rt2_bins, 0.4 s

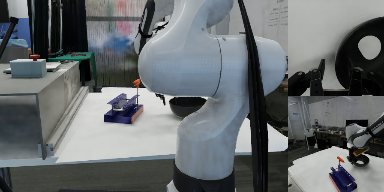R 634 29 57, -3 -17 -99, -17 -97 17, 46. Camera -444 99 358, 97 4 -25, 4 -100 0

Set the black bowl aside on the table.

0 128 128 128 128 128 128 133
